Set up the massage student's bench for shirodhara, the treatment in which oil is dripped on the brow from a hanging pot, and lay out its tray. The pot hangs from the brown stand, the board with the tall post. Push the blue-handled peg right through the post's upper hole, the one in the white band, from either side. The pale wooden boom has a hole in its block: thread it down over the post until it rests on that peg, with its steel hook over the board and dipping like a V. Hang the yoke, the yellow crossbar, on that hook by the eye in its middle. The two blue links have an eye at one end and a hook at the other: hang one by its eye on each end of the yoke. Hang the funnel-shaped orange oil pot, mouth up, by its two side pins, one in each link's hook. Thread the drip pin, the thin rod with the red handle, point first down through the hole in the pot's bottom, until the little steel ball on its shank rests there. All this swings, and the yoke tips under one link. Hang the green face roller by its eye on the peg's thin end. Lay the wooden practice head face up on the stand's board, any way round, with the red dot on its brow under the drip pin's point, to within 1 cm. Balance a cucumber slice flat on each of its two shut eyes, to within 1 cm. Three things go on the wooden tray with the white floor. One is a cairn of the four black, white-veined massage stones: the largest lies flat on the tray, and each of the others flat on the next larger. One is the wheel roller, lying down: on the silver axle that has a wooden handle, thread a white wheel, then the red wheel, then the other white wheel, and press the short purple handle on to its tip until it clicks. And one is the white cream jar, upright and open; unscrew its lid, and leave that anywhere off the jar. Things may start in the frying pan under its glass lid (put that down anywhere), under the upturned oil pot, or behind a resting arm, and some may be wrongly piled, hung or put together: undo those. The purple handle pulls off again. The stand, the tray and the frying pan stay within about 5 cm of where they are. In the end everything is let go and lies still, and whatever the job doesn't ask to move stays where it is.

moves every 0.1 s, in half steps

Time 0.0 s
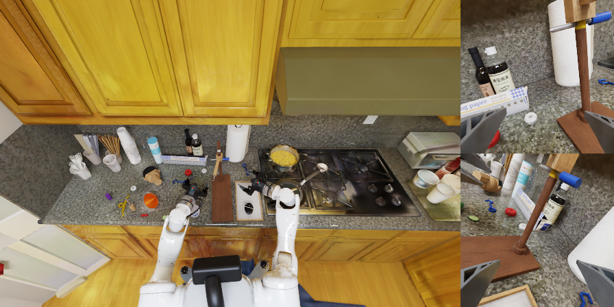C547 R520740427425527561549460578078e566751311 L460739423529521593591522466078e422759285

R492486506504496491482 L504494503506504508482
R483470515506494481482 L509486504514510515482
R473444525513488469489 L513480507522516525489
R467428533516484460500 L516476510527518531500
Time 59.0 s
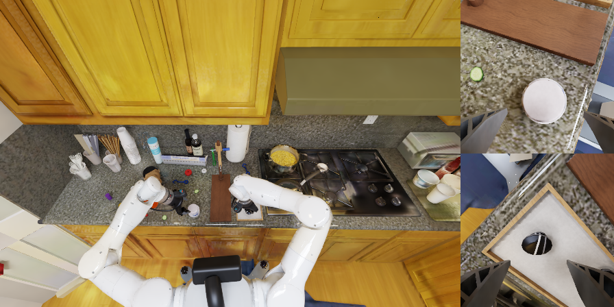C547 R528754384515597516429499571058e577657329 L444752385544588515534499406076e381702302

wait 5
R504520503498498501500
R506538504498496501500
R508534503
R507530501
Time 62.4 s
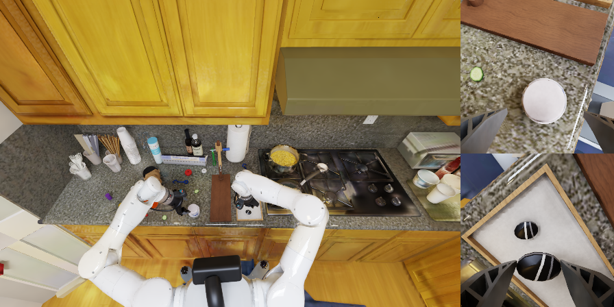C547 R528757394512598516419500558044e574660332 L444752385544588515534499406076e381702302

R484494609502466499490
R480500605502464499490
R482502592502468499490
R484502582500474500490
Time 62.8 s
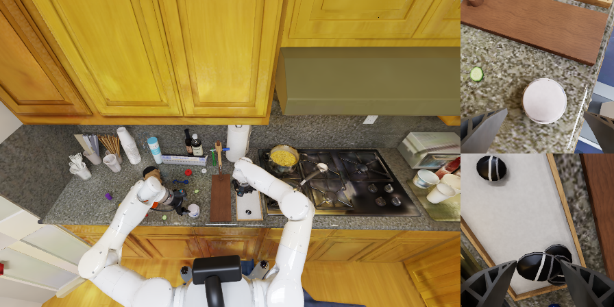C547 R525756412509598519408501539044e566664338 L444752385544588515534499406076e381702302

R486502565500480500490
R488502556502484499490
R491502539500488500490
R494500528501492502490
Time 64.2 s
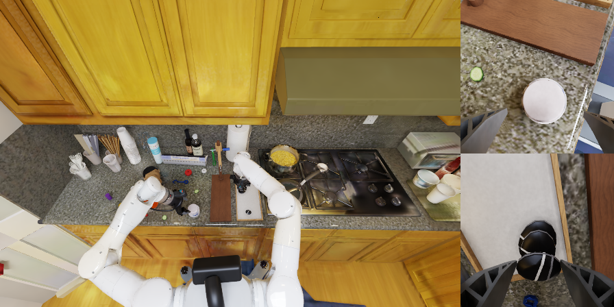C547 R522759425505598521403500524044e557671343 L444752385544588515534499406076e381702302

R501514502
R500512500
R500510500
R501508502
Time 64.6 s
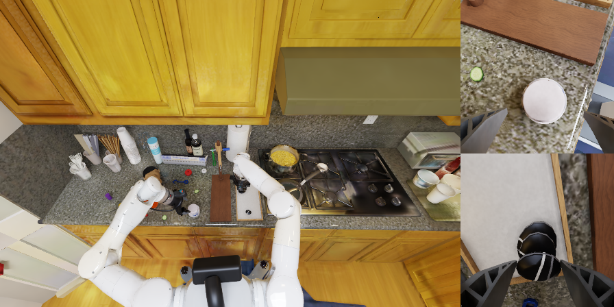C547 R522761425505598521403500524044e557672343 L444752385544588515534499406076e381702302

R502508499499500498515
R503504501499500498515
R503500501500500500513
hold
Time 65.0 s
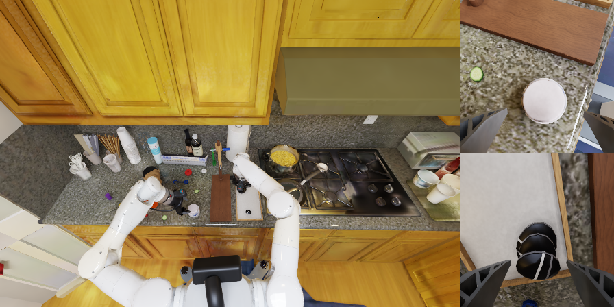C547 R522762425505598520403500524058e556672343 L444752385544588515534499406076e381702302

hold
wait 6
R500478496
R497456490
R496440484499506503500
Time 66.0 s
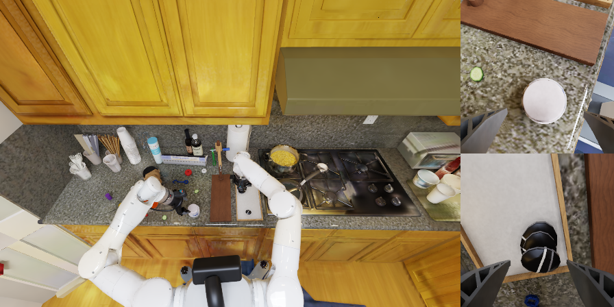C547 R523758424506598520403501524058e557670343 L444752385544588515534499406076e381702302

R496436479498512505500
R505462470497528515500
R509490464494542523500
R517508455490548525500
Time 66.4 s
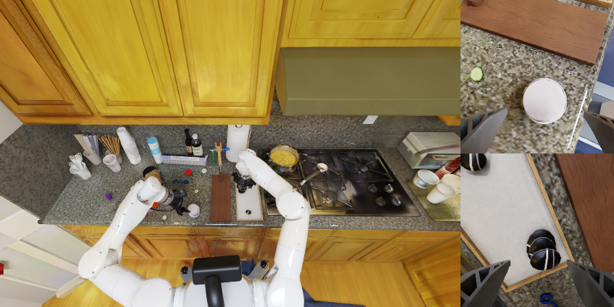C547 R523751418500598517410492543058e563666339 L444752385544588515534499406076e381702302

R515508454489550526500
R515508454490552528500
R516510453490552528500
R515510454490550528500
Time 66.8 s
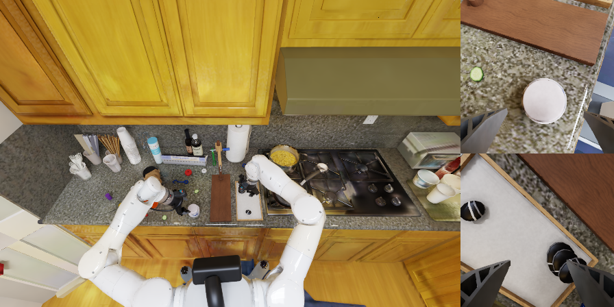C547 R526754408485598513439481577058e578667333 L444752385544588515534499406076e381702302

R515508454490550528500
R515508454491550530500
R515508454491552530500e579534448
R515508454490552528500e576542443
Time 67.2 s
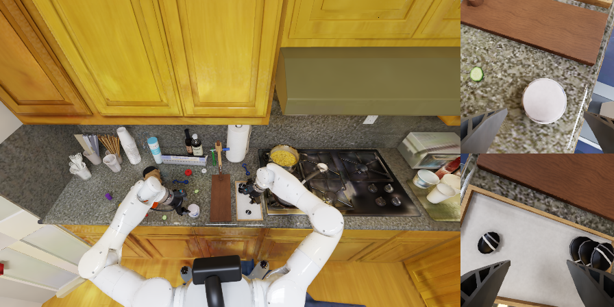C547 R529755400472595515476478595058e593671324 L444752385544588515534499406076e381702302

R511510452491550530500
R511512452491550530500
R514512452490552528500
R513512455490552528500
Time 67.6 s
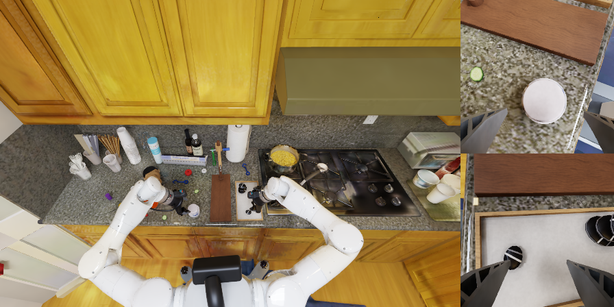C547 R532757392461589523517483597058e605679311 L444752385544588515534499406076e381702302

R513510455491550530500
R512510458491544527500
R512510462491540522500
R509508469493532517500
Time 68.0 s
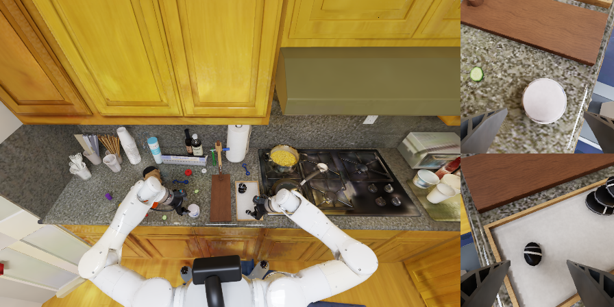C547 R534759384454583531548493588058e612686297 L444752385544588515534499406076e381702302

R507506474494526514500
R504504482497518511500
R503502487497512508500
R500502491498506505500
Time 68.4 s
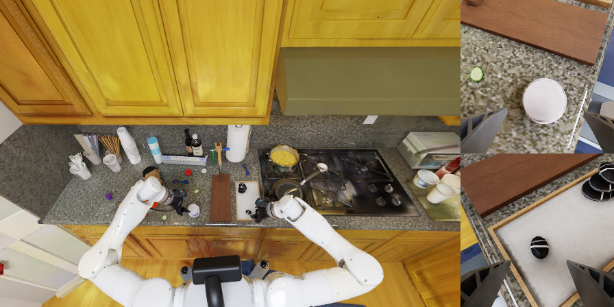C547 R535760381453581535558499581058e614689290 L444752385544588515534499406076e381702302

R500500496
hold
hold
hold
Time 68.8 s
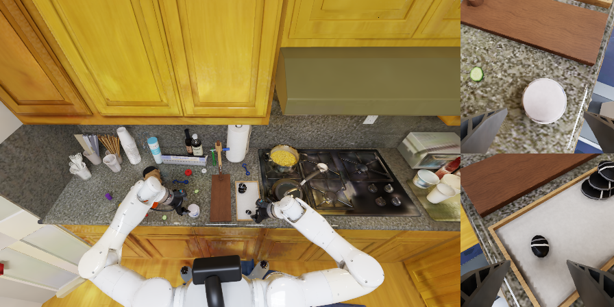C547 R535760381453581535559499581058e614689290 L444752385544588515534499406076e381702302

R495506503498488501488
R491514509498478501488
R498524517499474498493
R495528516499470498500
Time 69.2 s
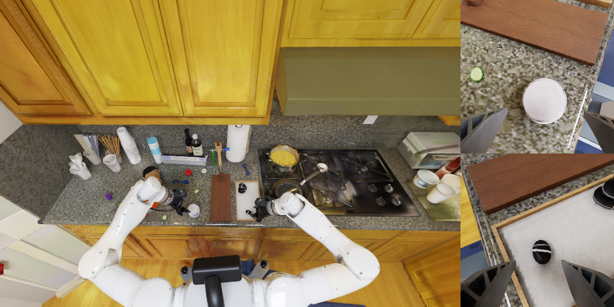C547 R533762383447580527545500589046e613688296 L444752385544588515534499406076e381702302

R492530515499474498500
R491530514498480496500
R494522505498488496500
R493520504
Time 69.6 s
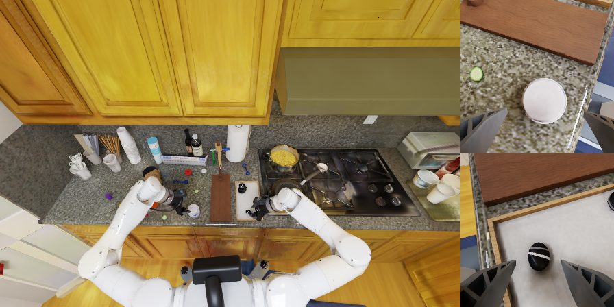C547 R532766385445581520534499594046e610687303 L444752385544588515534499406076e381702302

R490518503
R490518503
R491514505
R495510503
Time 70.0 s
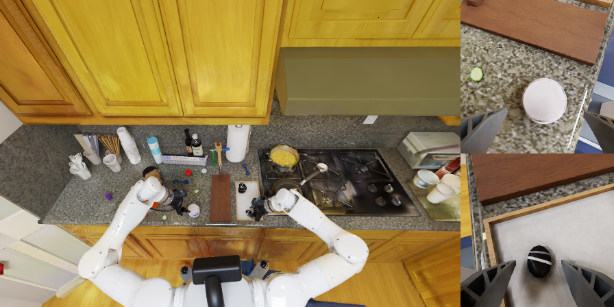C547 R530769386445581520534499594046e610687305 L444752385544588515534499406076e381702302

R495512503
R493514504
R494512501
R498506501498498501460
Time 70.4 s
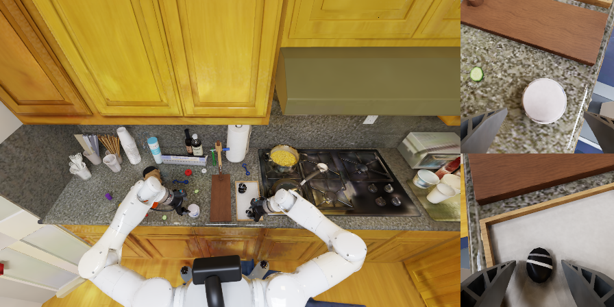C547 R529771386445581520533500594040e609687306 L444752385544588515534499406076e381702302

R498502501498498501460
R500502500500500500468
R499502498500500500476
R500502500500500500476
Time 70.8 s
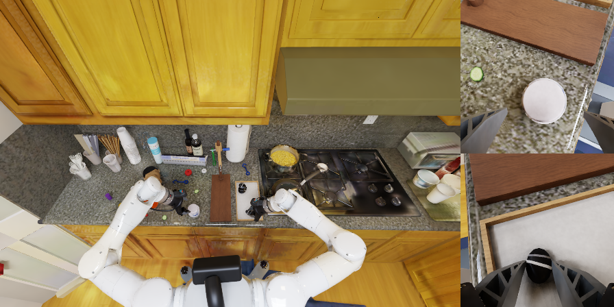C547 R529771386445581520533500594025e609687306 L444752385544588515534499406076e381702302

R500502500500500500476
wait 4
R502482499
R502460499
R497440515500504500490
R492434529503508501490
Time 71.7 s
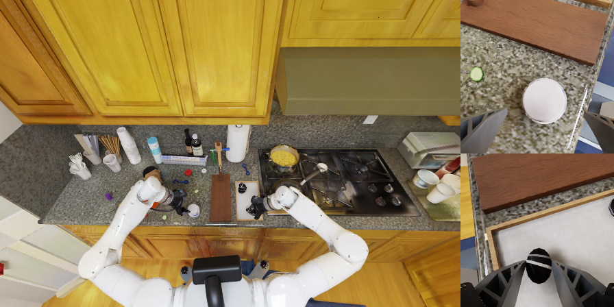C547 R529764387445581520535501594025e609685306 L444752385544588515534499406076e381702302

R488448551503514501490
R486466568503520501490
R484476574502520499490
R483482572500520500490
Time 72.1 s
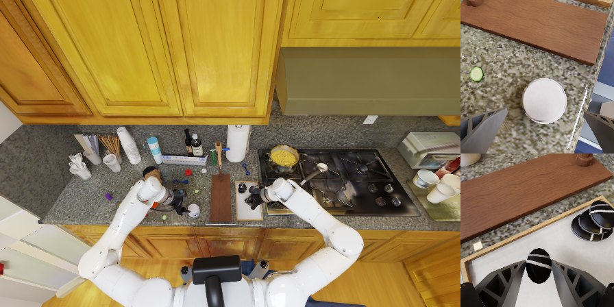C547 R527758398448581527546500589025e606683311 L444752385544588515534499406076e381702302

R481484573500520500490e473506543
R482486570500520500490e472510541
R480488562501518502490
R485492553500516500490
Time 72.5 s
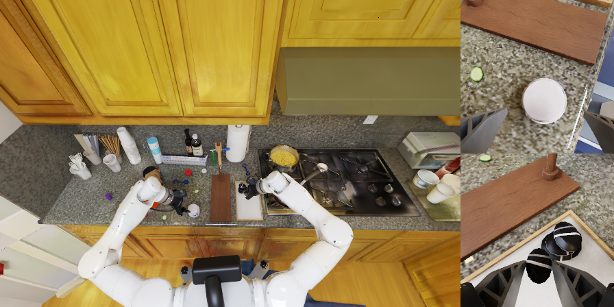C547 R524755413453581536560500580025e600684320 L444752385544588515534499406076e381702302

R487492545500514500490
R491492530500508500490
R493494522500506500490
R494494523500508500490
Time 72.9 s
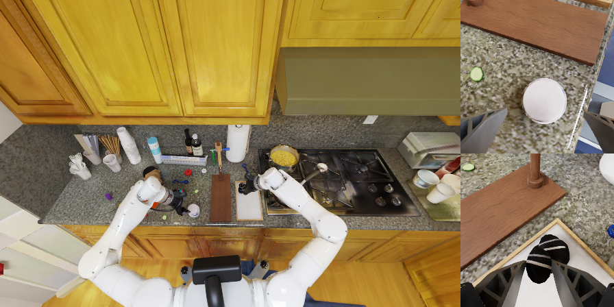C547 R523754420456581539565499576025e597684323 L444752385544588515534499406076e381702302

R493494522500506500490
R493494517500504500490
R495494516500504500490
R497496511e490484507
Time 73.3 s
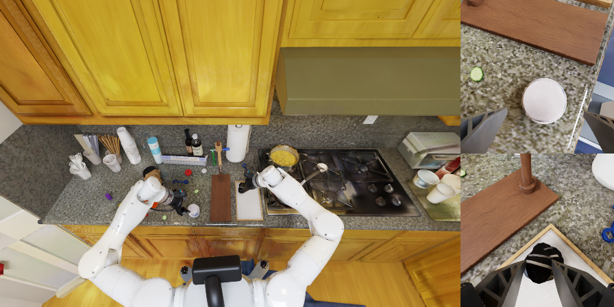C547 R522753423457581540568500574025e595684326 L444752385544588515534499406076e381702302

R497496511500504500490e490482507
R498492514
R495490516501504502490
R496496509
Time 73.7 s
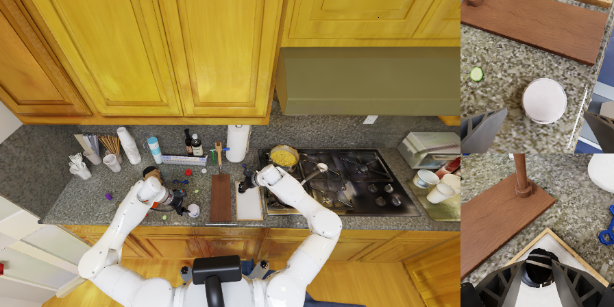C547 R522753425458581541570500572025e594682327 L444752385544588515534499406076e381702302

R497498504
hold
R499496503
hold
hold
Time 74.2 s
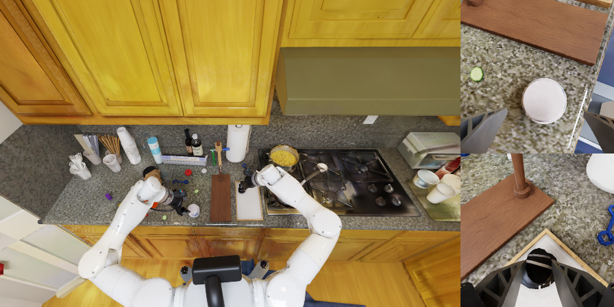C547 R522753425458581541570500572025e593682327 L444752385544588515534499406076e381702302

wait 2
R501506502
R502514504
R503518505
R504514503
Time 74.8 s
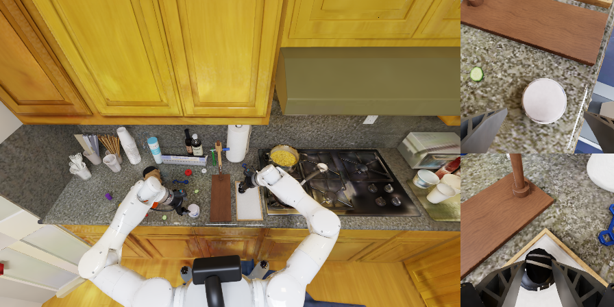C547 R522754426457581541570500572025e593683327 L444752385544588515534499406076e381702302

R501514502
R501516502
R503514501e495492503
R504512503e495490503
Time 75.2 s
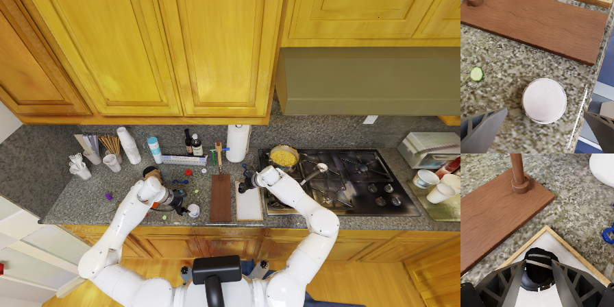C547 R522757426457581541570501572025e592683328 L444752385544588515534499406076e381702302

R504506503
R501502502501500497518
R501502502501500497518
R500500500502500499515
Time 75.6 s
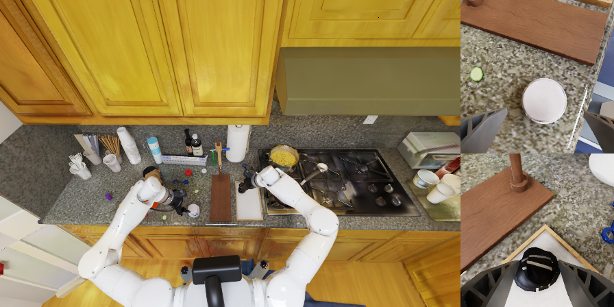C547 R522757426458581541570500572040e592682328 L444752385544588515534499406076e381702302

hold
hold
hold
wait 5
L508520503
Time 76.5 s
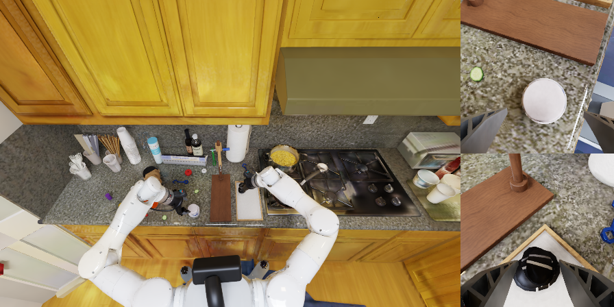C547 R522758426458581541570499572042e592682328 L444752386544588516535499406076e381702302

L513538504500502500500
L513532500
L512526501
L513526503e503496505
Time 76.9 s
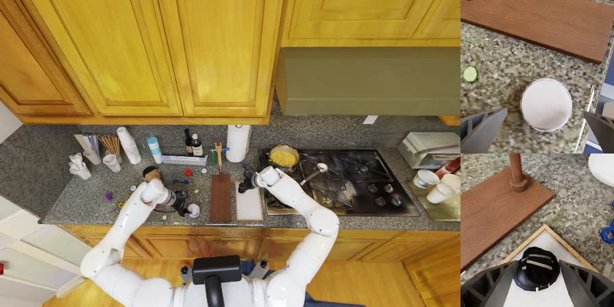C547 R522758426458581541570499572042e592682328 L446758386545588516534499406076e382704302

L514528502e503494505
L504516500
L504512500
L508512503
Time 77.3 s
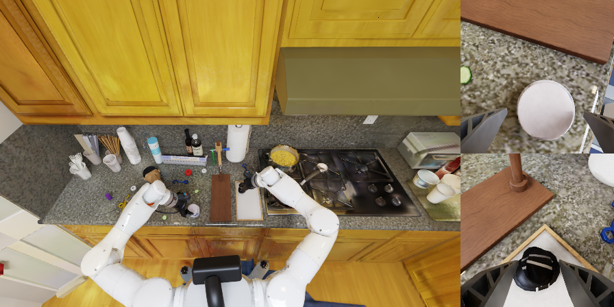C547 R522758426458581541570499572042e592682328 L447761387544588516534500406076e382703303

L512516501
L509514500
L509514500
L510514502
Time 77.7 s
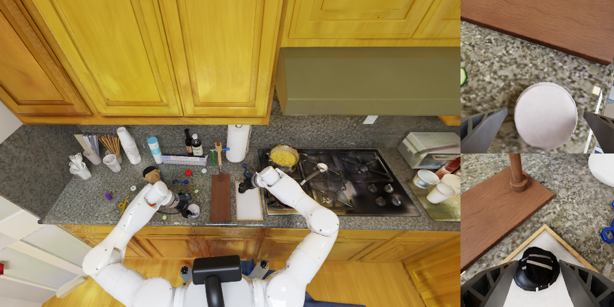C547 R522758426458581541570499572042e592682328 L448764387544588516534500406076e382704303

L507510501500502500460
L504506498500502500460
L502502499498500501460
L502502499498500501460
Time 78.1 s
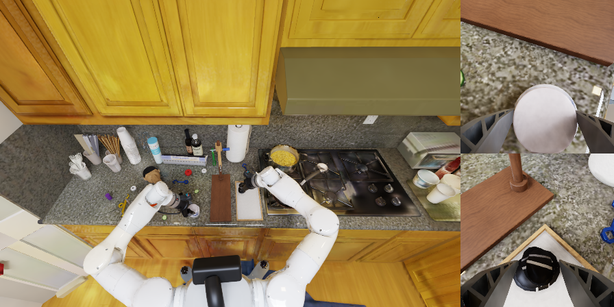C547 R522758426458581541570499572042e592682328 L449764387544588515533499406058e383704304

L502502499500500500460
L502504499500500500460
hold
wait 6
R509482491 L501482497
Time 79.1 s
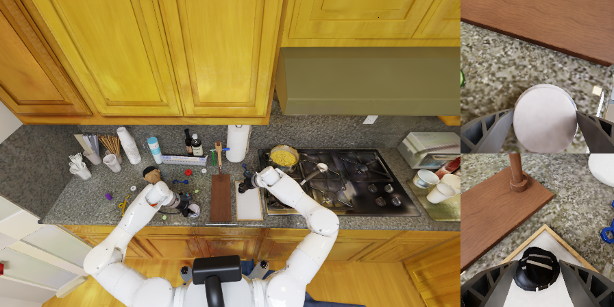C547 R523757426458581541570499572042e593682327 L449764387544588515534499406058e383704304

R519464484 L501460497
R519450472504496503536 L512440505502508499490
R514446466506492504536 L521434510506514499490
R480460447515478508523 L556450516512528498490
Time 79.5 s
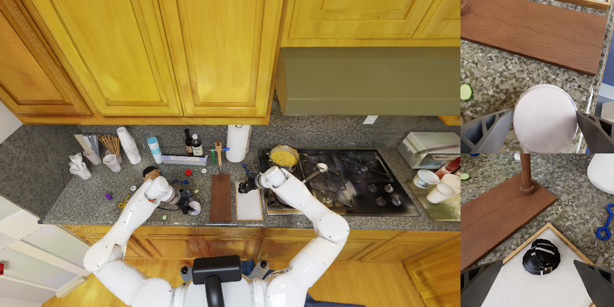C547 R524748420454578542566498575075e598680321 L453755388546588513526501404058e385701308

R451474435524466512505 L580466520515542499490
R434494419527458513500 L594478517515550499490e542482559
R432500420528458515500 L591478520517550498490e545478558
R436504425524460512500 L588480522517548498490
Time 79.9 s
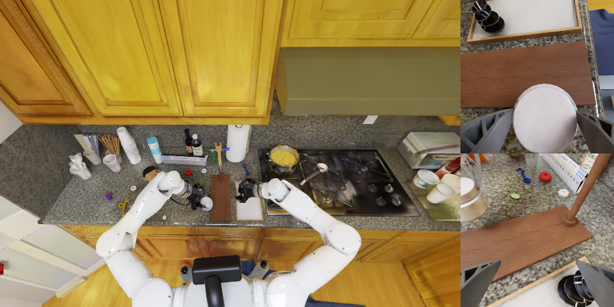C547 R510745406435563541542486589077e605683313 L471750391551586507492512401058e393699318

R446506431521466510500 L586482519515546499490
R456504446518472509500 L574482518515540499490
R464506456513478507500 L565484516512534498490
R476508472509484504500 L550486515509526500490e539472532
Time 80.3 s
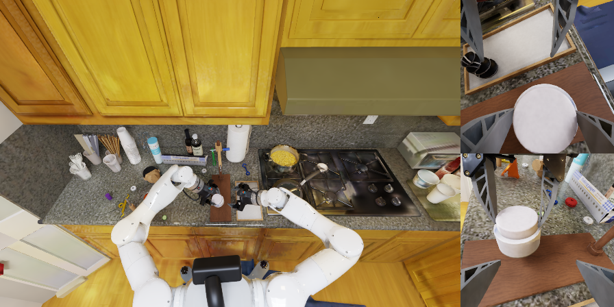C547 R502744397424555536527477593077e607686310 L485748394553585501467521408058e402698327

R482506478505488502500 L542488512507522501490e533468526
R494506488 L526490511507516501490
R497504495e503510496 L519494506504510500490
Re503510496 L509494504
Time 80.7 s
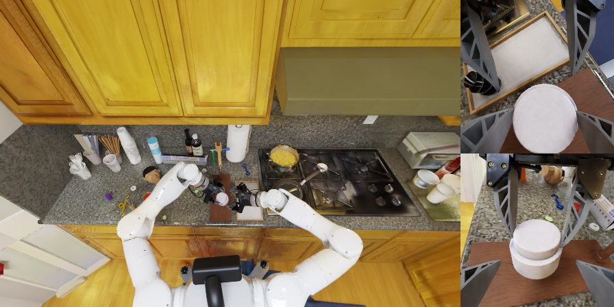C547 R499744394422553533523474594077e607687310 L491747395552585498456525414058e407694331

R501504497 L504494503
R504504498 L501496502
hold
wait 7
R489510505501500502500
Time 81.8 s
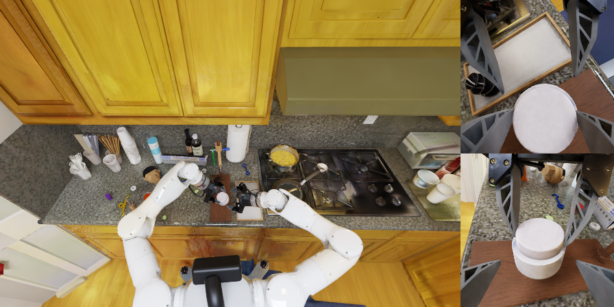C547 R500745394422553533523475594077e607687310 L492746396552585498456525414058e408693331

R480520508
R473524509
R473522509
R481512507
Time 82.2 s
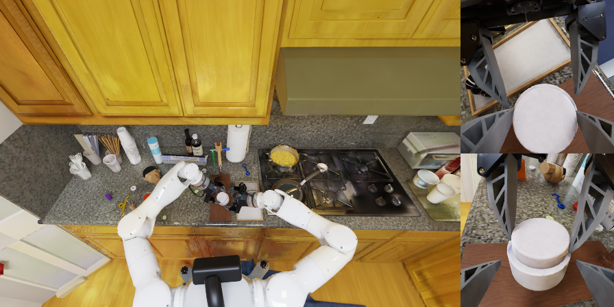C547 R495749396422553533523474594077e605688314 L492746396552585498456525414058e408693331

R485510506
R485510506
R483510506
R488506504
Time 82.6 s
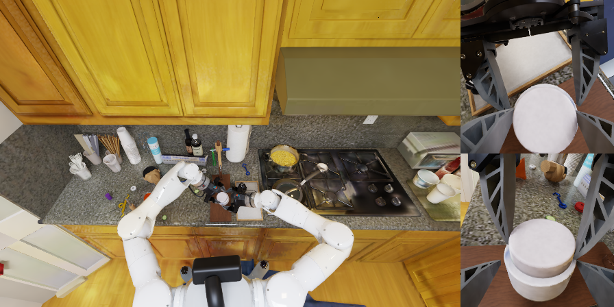C547 R493750397422553533523474594077e603689317 L492746396552585498456525414058e408693331

R490506503
R489506505
R487508505
R487508505
